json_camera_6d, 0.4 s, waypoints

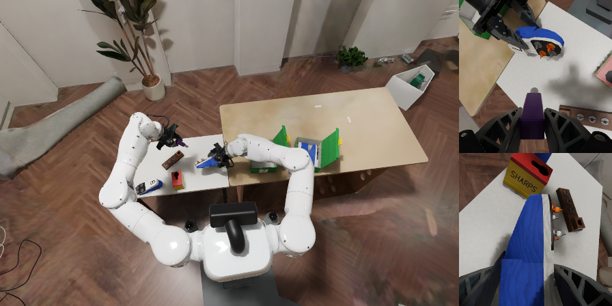R -105 48 1361, -63 34 70, -48 -88 -1, 50. L -258 -55 1257, 41 26 87, -62 78 6, 20. Camera 1316, -2 -48 -88
{"right": {"position": [-0.105, 0.048, 1.361], "rotation": [-0.605, 0.345, -0.718, -0.483, -0.876, -0.014], "gripper": 0.050}, "left": {"position": [-0.258, -0.055, 1.257], "rotation": [0.665, 0.569, -0.483, -0.625, 0.779, 0.056], "gripper": 0.020}}

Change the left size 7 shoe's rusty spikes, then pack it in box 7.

{"right": {"position": [-0.119, 0.031, 1.360], "rotation": [-0.471, 0.559, -0.682, -0.513, -0.803, -0.304], "gripper": 0.008}, "left": {"position": [-0.257, -0.054, 1.258], "rotation": [0.663, 0.569, -0.486, -0.627, 0.777, 0.056], "gripper": 0.000}}
